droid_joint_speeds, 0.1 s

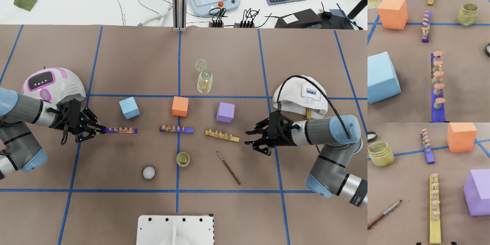R joints 35 -85 92 -16 115 5, 397 -277 58, 14 59 -80, 97 -23 0, 38. L joints -42 -102 -82 -167 -130 6, 425 288 61, 0 -60 -80, -100 0 0, 17. Camera 187 -15 796, 35 -2 -94, 0 -100 2

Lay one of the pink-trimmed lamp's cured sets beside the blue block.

[0.00, 0.00, 0.00, 0.00, 0.00, 0.00, 0.57, 0.09, -0.09, 0.22, -0.12, 0.08, 0.01, 1.00]
